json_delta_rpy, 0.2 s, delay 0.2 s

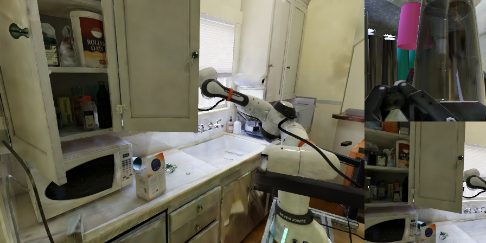R 710 -49 507, 72 56 -41, -60 80 3, 80. Camera 1 806 632, 53 -81 -24, -84 -55 0

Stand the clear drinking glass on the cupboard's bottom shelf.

{"arm": {"position": {"x": -0.1, "y": 0.5, "z": 0.3}, "grip": 0.45}}
